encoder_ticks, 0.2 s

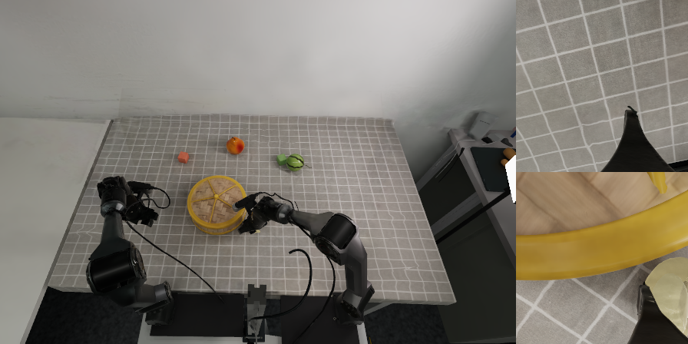R joints 50 113 -72 -1 40 15, 270 12 19, 14 16 -98, 57 -82 -5, 23. L joints 22 81 -60 -4 72 35, 237 377 133, 2 -4 -100, -22 -98 4, 45. Camera -163 18 1023, 56 -2 -83, 0 -100 3
2616,3333,1233,2038,2506,2223,23,2300,2974,1363,2000,2872,2451,45

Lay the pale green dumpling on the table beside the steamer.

2616,3337,1236,2042,2493,2227,45,2300,2974,1363,2000,2872,2451,45
